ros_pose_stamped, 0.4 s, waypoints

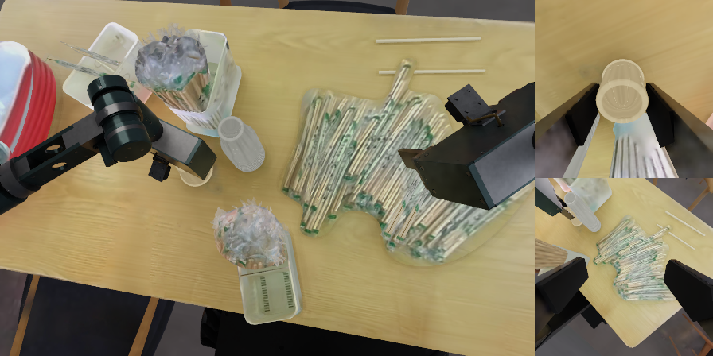R 465 -130 276, 27 39 -88, 67 -74 -12, 80. L 458 256 59, -1 1 -100, 33 94 0, 43. Camera 277 -33 788, 22 18 -96, 15 -98 -15
right_pose: {position: {x: 0.4655, y: -0.1301, z: 0.2763}, orientation: {x: -0.909, y: -0.336, z: -0.202, w: 0.139}}
right_gripper: {position: 0.0800}
left_pose: {position: {x: 0.4581, y: 0.2559, z: 0.0586}, orientation: {x: -0.168, y: -0.986, z: -0.002, w: 0.005}}
left_gripper: {position: 0.0425}

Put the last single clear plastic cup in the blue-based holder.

right_pose: {position: {x: 0.4655, y: -0.1301, z: 0.2765}, orientation: {x: -0.909, y: -0.337, z: -0.202, w: 0.139}}
left_pose: {position: {x: 0.4575, y: 0.2566, z: 0.0683}, orientation: {x: -0.168, y: -0.986, z: -0.003, w: 0.005}}
left_gripper: {position: 0.0369}
